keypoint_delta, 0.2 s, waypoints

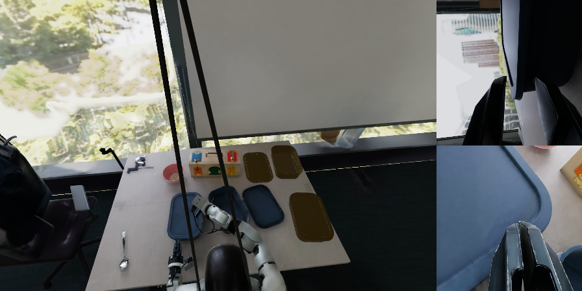R -121 911 463, -56 58 59, 55 -28 79, 0. L -208 938 283, -5 14 99, 1 99 -13, 24. Camera 1007, -2 72 70, 100 2 0

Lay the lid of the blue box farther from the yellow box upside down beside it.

R501512500502502500502502500 L500499503501506500500497501
